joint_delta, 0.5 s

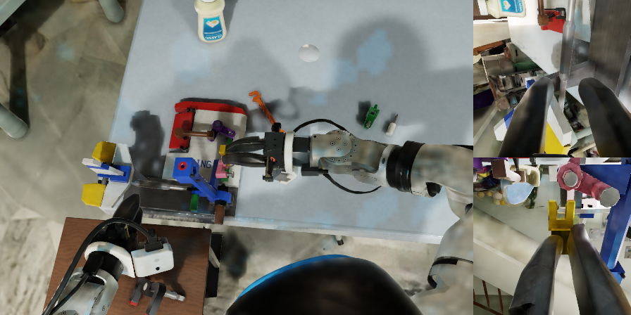R joints -75 -64 94 3 -102 24 -21, 323 -26 111, 41 88 -24, -90 43 3, 13. L joints -31 90 -51 -35 12 16 5, 289 142 94, 76 -43 -48, -43 22 -88, 19. Camera 111 33 661, 33 -11 -94, -32 -95 0

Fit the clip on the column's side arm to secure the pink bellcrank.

R462511562498512534502487 L500500500500500500500501
